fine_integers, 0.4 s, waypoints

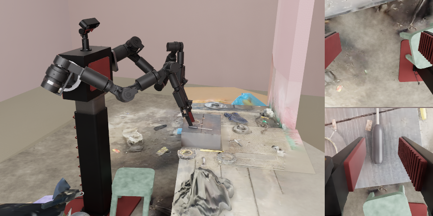R 565 84 139, 37 12 -92, 3 -99 -11, 40. L 379 455 159, 1 -3 -100, -2 -100 3, 86. Camera 1024 -1678 888, -32 88 -34, 94 34 0
56548,8404,13881,-29686,-90,-5775,4000,37912,45473,15914,31096,-238,197,8560

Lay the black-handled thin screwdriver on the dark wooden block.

52936,5133,20207,-29615,-116,-5878,4020,37907,45489,15912,31095,-234,195,8560
